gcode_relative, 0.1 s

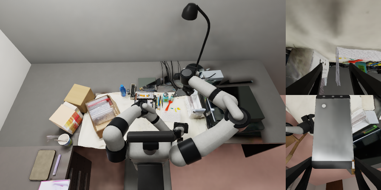R 352 -268 400, -10 -16 -98, 86 -52 0, 72. L 262 -256 61, 64 -20 -74, 17 98 -12, 49. Camera -182 25 1226, 52 0 -85, -2 -100 -1

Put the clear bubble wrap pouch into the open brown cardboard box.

T1 G91 G1 X0.0 Y0.0 Z0.0 A0.0 B0.0 C0.0 S30.9
T2 G91 G1 X0.0 Y0.0 Z0.0 A0.0 B0.0 C0.0 S48.4
